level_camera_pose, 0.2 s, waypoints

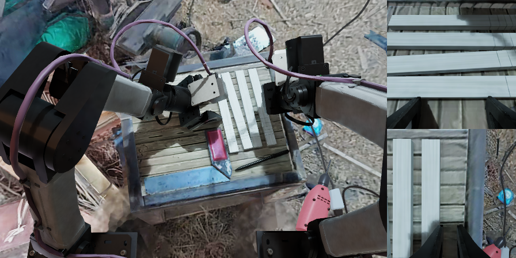R 181 660 336, -10 90 43, 98 2 18, 12. L 41 686 326, 76 63 15, 18 2 -98, 60. Camera 698, -1 93 36, 100 1 0
R545665334490590543598502518012 L510671332576563515518502402060

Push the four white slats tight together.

R545665335491589545599502517000 L510671331576563515518502402060
